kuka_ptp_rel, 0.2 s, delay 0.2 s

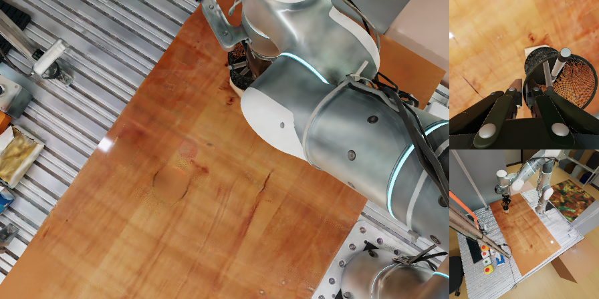R joints -8 -7 -4 124 -1 42 -73, 464 -216 176, 2 -2 -100, 87 -50 3, 3. Camera 350 87 1069, 10 -15 -98, -84 -55 0

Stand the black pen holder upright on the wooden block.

PTP_REL {A1 -0.04, A2 -0.41, A3 -0.02, A4 0.27, A5 0.04, A6 0.81, A7 -0.07}
GRIP(0.0)
